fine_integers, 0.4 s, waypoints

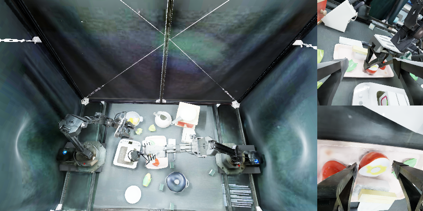R 34 73 29, 14 2 -99, 95 29 14, 55. L 129 178 139, -34 -93 -17, -87 24 44, 65. Camera -227 52 1259, 45 -3 -89, 1 -100 3
3418,7299,2945,18055,24401,1508,5530,12867,17793,13905,13191,-11814,5602,6452

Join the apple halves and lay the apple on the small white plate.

3539,7057,2494,18005,24334,1327,3517,12869,17792,13905,13197,-11808,5588,6487
